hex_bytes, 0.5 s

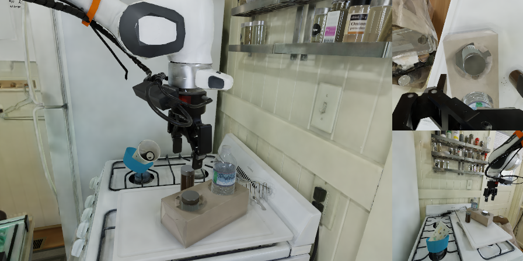R -10 247 506, 0 100 0, -52 0 85, 86. Camera 510, 2 32 95, 100 -5 0

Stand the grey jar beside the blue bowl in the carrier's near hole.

7FF7FC7FE800800800001
